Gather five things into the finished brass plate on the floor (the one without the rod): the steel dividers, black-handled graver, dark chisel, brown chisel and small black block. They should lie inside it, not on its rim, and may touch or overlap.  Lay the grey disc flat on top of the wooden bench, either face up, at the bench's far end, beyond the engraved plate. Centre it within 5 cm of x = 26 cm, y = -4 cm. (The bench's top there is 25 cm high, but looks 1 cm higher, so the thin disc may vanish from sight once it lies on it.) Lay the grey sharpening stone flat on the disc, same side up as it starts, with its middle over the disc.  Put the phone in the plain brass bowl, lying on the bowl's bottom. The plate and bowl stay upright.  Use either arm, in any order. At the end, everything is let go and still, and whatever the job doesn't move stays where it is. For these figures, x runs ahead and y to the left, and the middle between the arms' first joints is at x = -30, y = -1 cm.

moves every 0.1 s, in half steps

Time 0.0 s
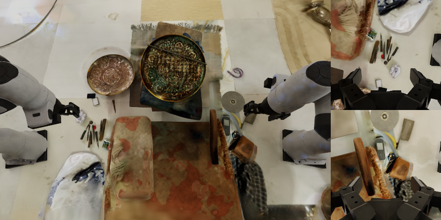C570 R598675309498600502598502480085e716592286 L404679302497600496404496472085e292592273

L496512516500490500460
L491526529500480500460
L485550558503466499463
L481566574503454499472
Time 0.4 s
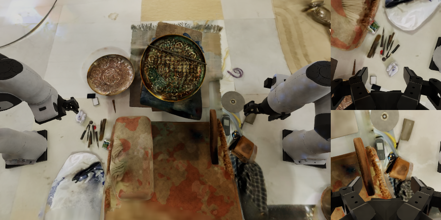C570 R598675309498600502598502480085e716592286 L401685310498600496412496453058e295591271

L476574587503448499481
L477574588502448501490
L478572586504448502500
L480574587504446500500
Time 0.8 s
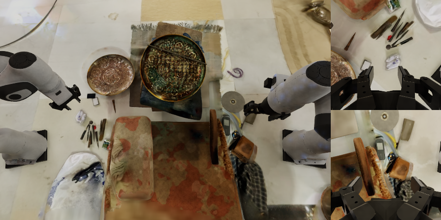C570 R598675309498600502598502480085e716592286 L396701329499600496438497422044e306587272

L477574588504446500500
L476574587503448499500
L477576588502448501500
L479576589502446501500
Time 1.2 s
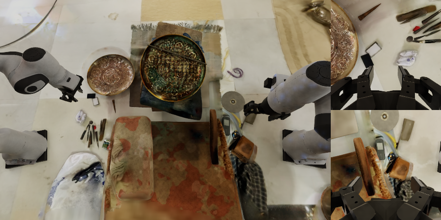C570 R598675309498600502598502480085e716592286 L390717347500600498475498403044e323584282

L482586584504450502500
L484592576504456500500
L490596552503470499500
L495590534501480498500
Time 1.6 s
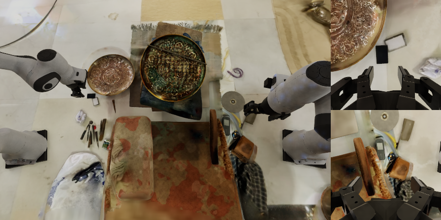C570 R598675309498600502598502480085e716592286 L386736360500600499503499400044e340587299

L503564515500490500500
L503544506
L504516502
L502504501
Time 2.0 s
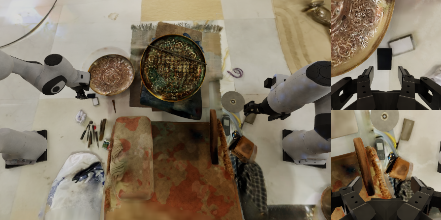C570 R598675309498600502598502480085e716592286 L386744361500600499506499400044e348591306

hold
hold
L513514505
L524528506501502498500
L522540505
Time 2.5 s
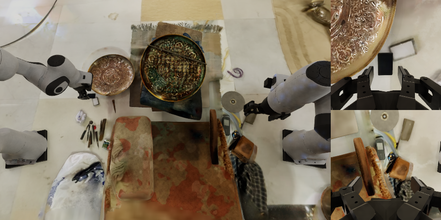C570 R598675309498600502598502480085e716592286 L389747361500600500505500400044e351592308

L512538504
L503520504
L503508504
L504504502500500500460
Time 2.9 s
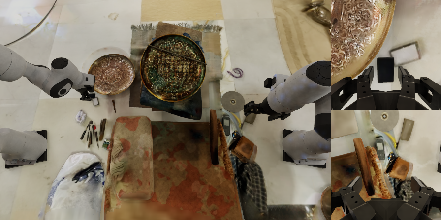C570 R598675309498600502598502480085e716592286 L389751362500600500505500400042e354595312

L504504502500500500460
L502504501500500500460
L502502501500500500469
L500502500500500500471
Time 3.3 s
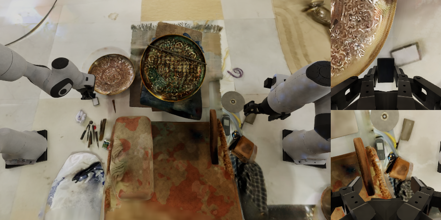C570 R598675309498600502598502480085e716592286 L390751362500600500505500400029e354595311

L500502500500500500471
L500502500500500500471
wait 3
L504480502
L505460503
L518422510500516500490
L525402513500532500490
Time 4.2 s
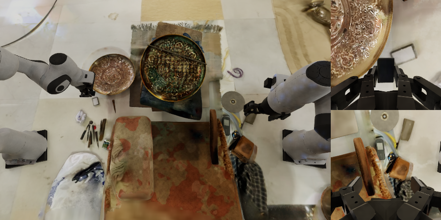C570 R598675309498600502598502480085e716592286 L393741363501600500496500400029e350591307

L529422518499546502490
L529454518499554502490
L529484518499554502490
L529488518500554500490
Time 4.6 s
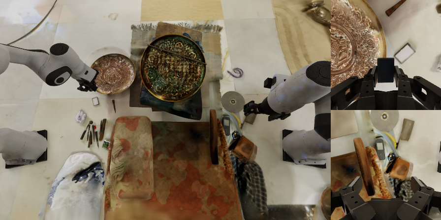C570 R598675309498600502598502480085e716592286 L399732367500600500457500410029e346589303

L526488519499556502490
L528492520500556500490
L528496520500556500490
L526500519500554500490
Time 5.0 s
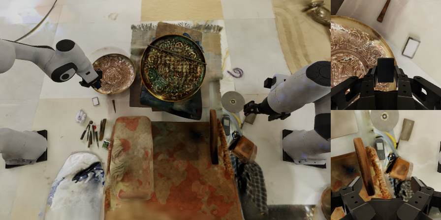C570 R598675309498600502598502480085e716592286 L405731371500600500423500436029e349591306

L527500517499554502490
L529500518499556502490
L530504521499556502490
L529508522500556500490
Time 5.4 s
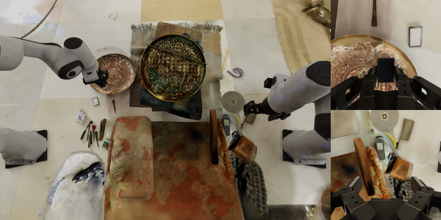C570 R598675309498600502598502480085e716592286 L412732374500600500403500474029e353594310

L529524522500548500490
L530536521500540500490
L521544516500522500490
L514544512
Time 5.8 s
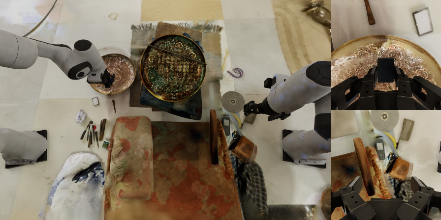C570 R598675309498600502598502480085e716592286 L417741377500600499400500497029e358599316

L503530506
L503522504
L501508503502500501514
L501500503502500501513
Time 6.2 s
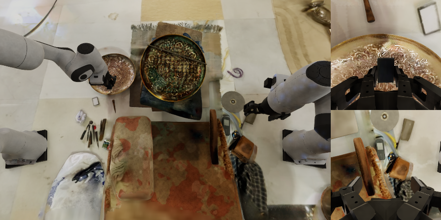C570 R598675309498600502598502480085e716592286 L417746378500600499400500497032e361601319

L501496503502500501513
L498496504500500500506
L498496504
L499496502
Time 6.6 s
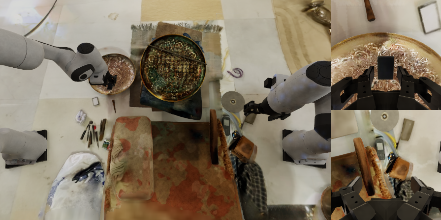C570 R598675309498600502598502480085e716592286 L417745378500600499400500497042e361602319

hold
hold
hold
hold
L502474492
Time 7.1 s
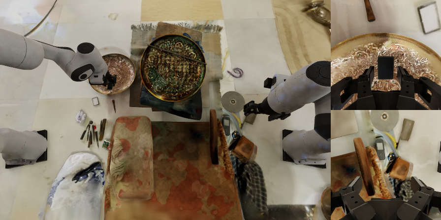C570 R598675309498600502598502480085e716592286 L417745378500600499400500497042e360600318

L503450486
L515430442500488500486
L524434406500478500486
L532488386500474500490
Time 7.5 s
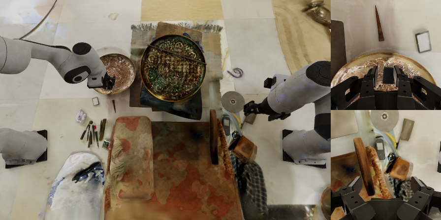C570 R598675309498600502598502480085e716592286 L421732364500600499401500487028e356594309

L528532397500468500500
L516560445500476500500
L511552476503486499500
L503522504502492501500
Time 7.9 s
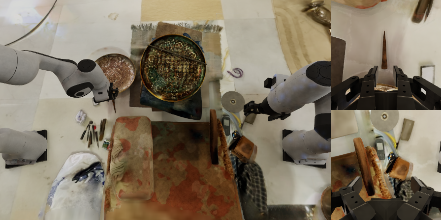C570 R598675309498600502598502480085e716592286 L424741353499600499404499472028e360595307

L501506503
L504496502
hold
hold
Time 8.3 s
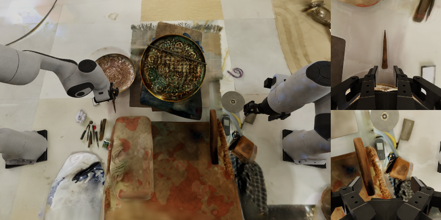C570 R598675309498600502598502480085e716592286 L424741353499600500404499472028e361596307

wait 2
L504512493500502500500
L508526486
L509534484
L508532489499502497500
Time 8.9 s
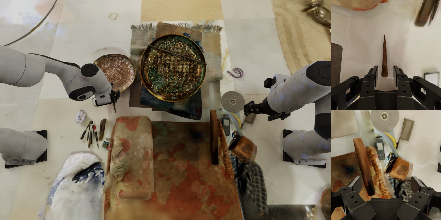C570 R598675309498600502598502480085e716592286 L425745351499600499404499472028e363597308

L505524496
L504522500
L504518500
L504510500
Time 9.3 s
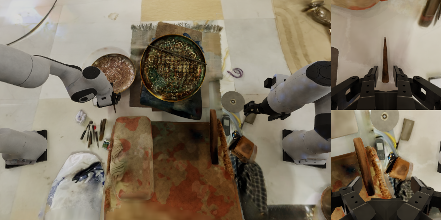C570 R598675309498600502598502480085e716592286 L426750350499600499404499473028e366600310

L502504501501500498472
L502502501501500498472
L500504500500500500476
L500504500500500500485
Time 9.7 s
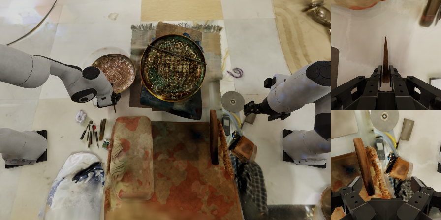C570 R598675309498600502598502480085e716592286 L426750350500600499404500473012e366600310

L500504500500500500488
L500504500500500500488
L500504500500500500488
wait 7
L501478503
L501454507
L507412533500502500490
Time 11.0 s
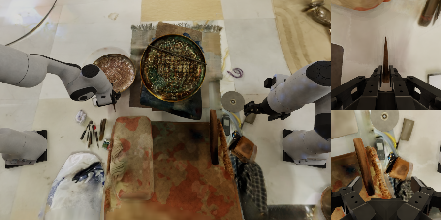C570 R598675309498600502598502480085e716592286 L427744352500600500404500473012e364598309

L512390557500506500490
L521420596500514500490
L528462615497520501490
L536502631497520501490
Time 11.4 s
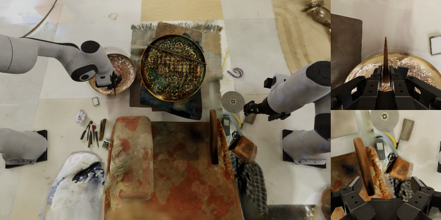C570 R598675309498600502598502480085e716592286 L431731372500600500401500484012e360597311

L540504631498520499490
L537514616500518500490
L531532603497516501490
L520552563497510501490
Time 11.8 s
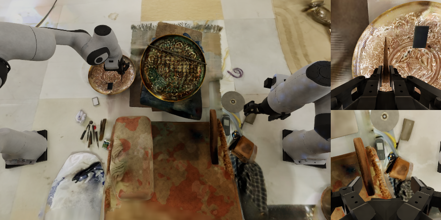C570 R598675309498600502598502480085e716592286 L437735394499600500400499496012e367608323

L512552529
L504534500
L506520501
L503508504501498498514
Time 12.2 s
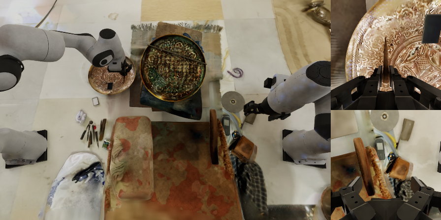C570 R598675309498600502598502480085e716592286 L438745397499600499400499497012e371615328

L503500504501498498513
L502494501501500498512
L500496500
L500496500
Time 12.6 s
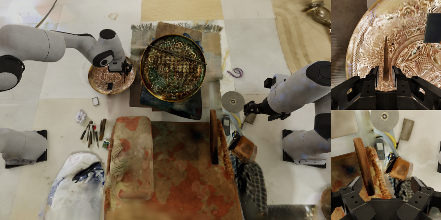C570 R598675309498600502598502480085e716592286 L438745398500600499400500497024e371615328

hold
hold
hold
hold
L497478494
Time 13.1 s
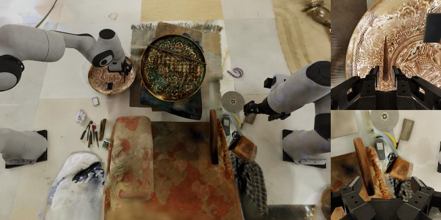C570 R598675309498600502598502480085e716592286 L438744397500600500400500497024e370614327

L493456487
L476436453497502501500
L458436423495506502500
L444464394493508501500
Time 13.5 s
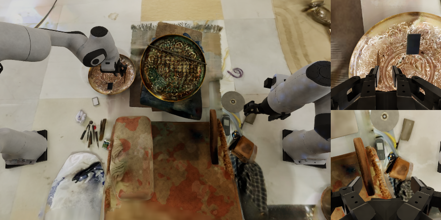C570 R598675309498600502598502480085e716592286 L432733386499600497400499500024e364604320

L440488388493508501500
L441504386496510500500
L440502388496510500500
L440496388494508499500
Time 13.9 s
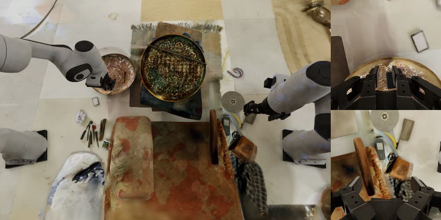C570 R598675309498600502598502480085e716592286 L419732362498600492400499507024e354594308

L440498388493508501500
L442500389493510501500
L443498387494510499500
L442496389494508499500
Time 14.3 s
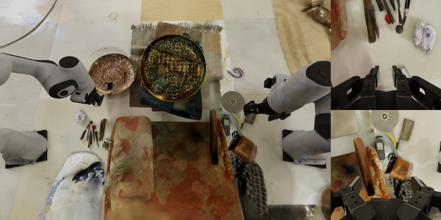C570 R598675309498600502598502480085e716592286 L407732339497599487401499514024e345587296

L440498388494508499500
L443502387493510501500
L445504388494510499500
L452524404494510499500
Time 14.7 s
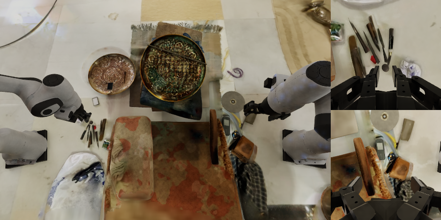C570 R598675309498600502598502480085e716592286 L394733315495598482402499522024e335584284

L461540420494508499500
L480548457496506500500
L494542481
L504520497
